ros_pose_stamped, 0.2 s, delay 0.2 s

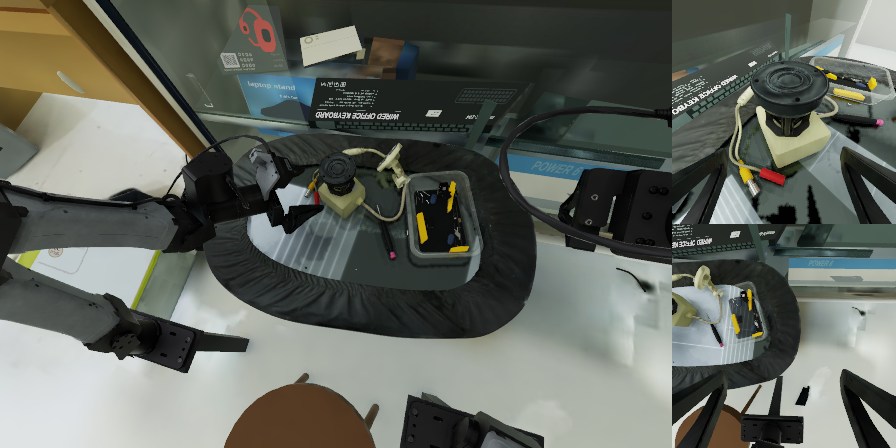R 273 -349 303, 45 2 -89, 3 -100 -1, 98. L 352 59 87, 59 -71 -39, -77 -64 1, 98. Camera 90 -143 612, 35 22 -91, 26 -96 -13
right_pose: {position: {x: 0.2725, y: -0.3492, z: 0.3032}, orientation: {x: -0.972, y: -0.012, z: -0.233, w: 0.010}}
right_gripper: {position: 0.0982}
left_pose: {position: {x: 0.3521, y: 0.0586, z: 0.0874}, orientation: {x: 0.757, y: -0.351, z: 0.497, w: 0.238}}
left_gripper: {position: 0.0982}

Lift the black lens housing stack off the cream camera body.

left_pose: {position: {x: 0.3656, y: 0.0364, z: 0.0799}, orientation: {x: 0.756, y: -0.350, z: 0.499, w: 0.239}}
